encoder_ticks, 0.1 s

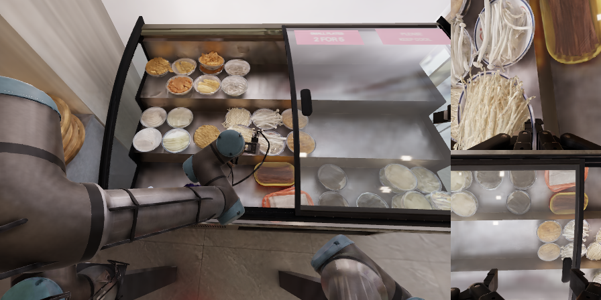R joints 44 -126 111 -94 -70 -42, 373 -467 492, 47 2 -89, 0 100 2, 88. L joints 31 -57 109 -161 -70 -138, 524 -37 90, 45 -8 -89, -88 11 -45, 6. Camera 115 -20 798, 49 4 -87, 4 -100 -2
2545,614,3313,975,1254,1566,88,2398,1399,3294,219,1256,476,6

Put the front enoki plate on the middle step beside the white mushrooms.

2545,614,3313,975,1254,1566,88,2392,1403,3296,214,1258,471,0
